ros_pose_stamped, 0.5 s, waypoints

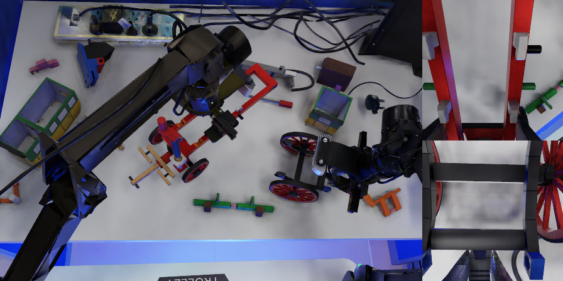R 238 -302 48, 9 33 -94, 95 -31 -2, 22. L 334 -29 126, 0 -6 -100, -79 -62 4, 64. Camera -4 10 856, 38 -7 -92, -4 -100 6
right_pose: {position: {x: 0.2385, y: -0.3023, z: 0.0479}, orientation: {x: -0.799, y: -0.576, z: -0.137, w: 0.111}}
right_gripper: {position: 0.0219}
left_pose: {position: {x: 0.3343, y: -0.0295, z: 0.1258}, orientation: {x: 0.899, y: -0.438, z: 0.016, w: 0.028}}
left_gripper: {position: 0.0639}

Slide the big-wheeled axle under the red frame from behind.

right_pose: {position: {x: 0.2382, y: -0.3018, z: 0.0486}, orientation: {x: -0.798, y: -0.576, z: -0.138, w: 0.112}}
right_gripper: {position: 0.0000}
left_pose: {position: {x: 0.3343, y: -0.0235, z: 0.1281}, orientation: {x: 0.785, y: -0.620, z: 0.014, w: 0.011}}
left_gripper: {position: 0.0226}
